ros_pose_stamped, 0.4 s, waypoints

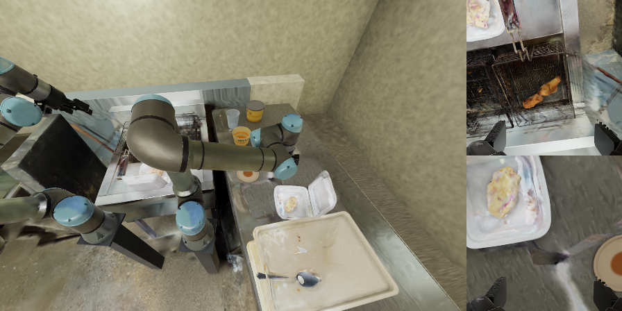R 300 -644 202, 13 -8 -99, 21 98 -5, 88. L 372 311 434, 50 1 -87, -2 100 0, 87. Camera -270 -431 898, 67 4 -74, 6 -100 0
right_pose: {position: {x: 0.2996, y: -0.6442, z: 0.2019}, orientation: {x: 0.103, y: 0.992, z: -0.032, w: 0.069}}
right_gripper: {position: 0.0876}
left_pose: {position: {x: 0.3717, y: 0.3113, z: 0.4340}, orientation: {x: -0.008, y: 0.966, z: 0.004, w: 0.257}}
left_gripper: {position: 0.0871}

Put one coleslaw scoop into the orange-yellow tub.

right_pose: {position: {x: 0.1874, y: -0.7243, z: 0.0779}, orientation: {x: 0.139, y: 0.990, z: 0.001, w: 0.000}}
